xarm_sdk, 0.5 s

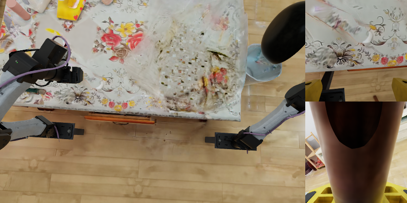R 603 -732 338, 99 12 -8, 7 -90 -43, 23. L 220 323 237, 19 -12 -97, -1 -99 12, 79. Camera -3 1 1036, 17 -3 -98, 6 -100 4
right.set_servo_cartesian([602.9, -732.3, 338.5, -100.4, -64.1, -73.7])
right.set_gripper_position(204)
left.set_servo_cartesian([219.8, 323.4, 236.7, 173.0, -11.1, 1.0])
left.set_gripper_position(713)

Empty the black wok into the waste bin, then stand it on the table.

right.set_servo_cartesian([601.7, -791.6, 296.3, -95.9, -45.4, -83.6])
right.set_gripper_position(0)
left.set_servo_cartesian([219.8, 323.4, 236.7, 173.0, -11.0, 1.1])
left.set_gripper_position(717)
